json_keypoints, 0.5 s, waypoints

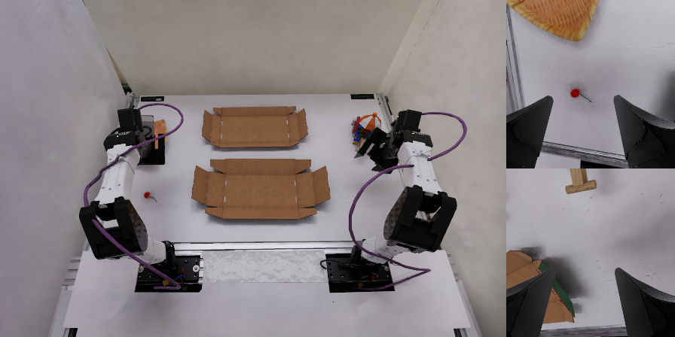R 334 -361 118, 48 6 -87, -50 -80 -33, 72. L 325 387 136, 49 17 -86, 10 -99 -14, 75. Camera -181 18 937, 51 1 -86, 0 -100 -1
{"right": {"points": [275.9, -368.4, 222.4, 357.1, -324.2, 133.0, 311.1, -398.4, 102.4]}, "left": {"points": [266.3, 366.3, 238.3, 329.7, 340.2, 129.0, 320.3, 433.6, 142.4]}}

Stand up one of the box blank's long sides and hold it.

{"right": {"points": [290.8, -365.7, 248.1, 315.8, -282.4, 158.6, 319.1, -343.5, 128.6]}, "left": {"points": [170.0, 258.2, 250.1, 226.1, 245.9, 138.4, 251.1, 308.8, 168.6]}}
